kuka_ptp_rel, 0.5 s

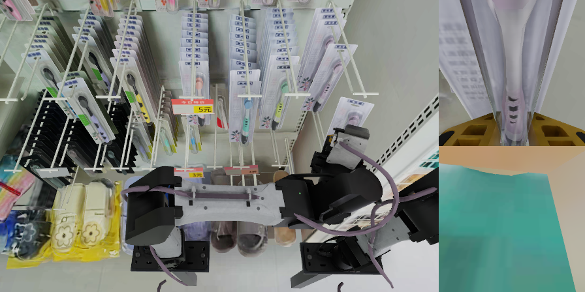R joints -65 91 94 -60 -47 -47, 270 -508 789, 83 -1 -56, -3 -100 -2, 94. L joints -84 89 71 -2 -60 -23, 186 -169 799, 91 -38 -16, -37 -93 9, 18. Camera -151 80 1371, 49 2 -87, 1 -100 -2

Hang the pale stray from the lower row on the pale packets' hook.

R: GRIP(94.0)
L: PTP_REL {A1 2.06, A2 -0.03, A3 0.21, A4 -0.39, A5 1.10, A6 1.98}
L: GRIP(0.0)
